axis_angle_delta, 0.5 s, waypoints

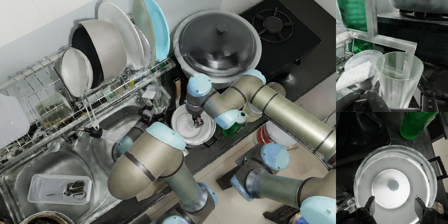R 326 -75 220, 0 -3 -100, -95 30 0, 67. L 495 -9 67, 39 -78 -48, -89 -45 1, 55. Camera 75 230 1264, 29 -20 -93, -57 -82 0

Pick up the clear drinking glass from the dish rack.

right position: 0.0 0.0 0.0; rotation: -0.55 -0.79 0.27 0.1; gripper: 6.6
left position: -2.3 4.2 2.0; rotation: -0.04 0.68 -0.73 7.6; gripper: 1.4
